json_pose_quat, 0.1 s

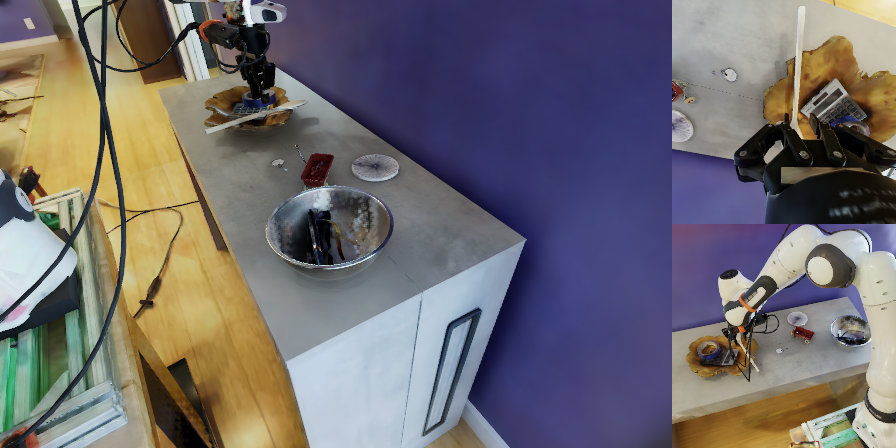R 512 356 98, 0 0 -100, -17 99 0, 40. Camera 199 -530 439, 38 67 -64, 84 -53 -6
{"arm": {"position": [0.512, 0.356, 0.098], "rotation": [0.002, 0.086, -0.996, -0.001], "gripper": 0.040}}

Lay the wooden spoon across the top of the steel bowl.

{"arm": {"position": [0.514, 0.357, 0.097], "rotation": [0.003, 0.085, -0.996, 0.001]}}
